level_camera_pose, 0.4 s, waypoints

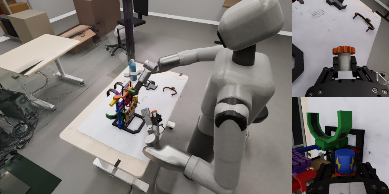R -103 740 760, -54 68 -49, 30 71 64, 32. L 58 771 640, 7 28 96, 89 -45 7, 22. Camera 844, 0 69 72, 100 0 0
R474685440446568451530571564032 L515693410507528596589455507022

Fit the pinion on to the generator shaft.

R474685440446568451530571564022 L510691414497520598573434515000
